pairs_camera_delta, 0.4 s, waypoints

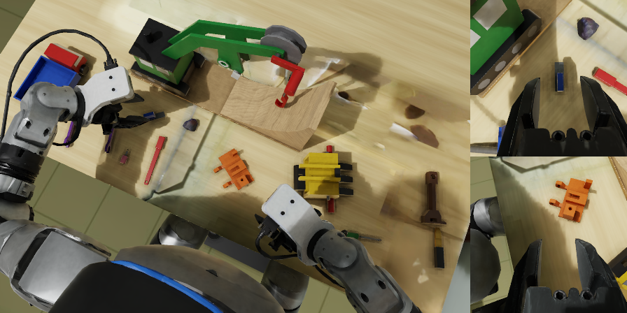R 53 89 616, -56 -30 77, 66 -73 20, 32. L -177 -88 692, 66 -5 75, 30 93 -21, 38. Camera 712, 0 -21 -98

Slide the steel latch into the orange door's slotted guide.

R: position x=-28 y=-36 z=+58 rotation rx=+12.4 ry=-4.2 rz=+19.3 grip=+1 | L: position x=+0 y=+0 z=+0 rotation rx=+0.0 ry=-0.1 rz=+0.0 grip=+1
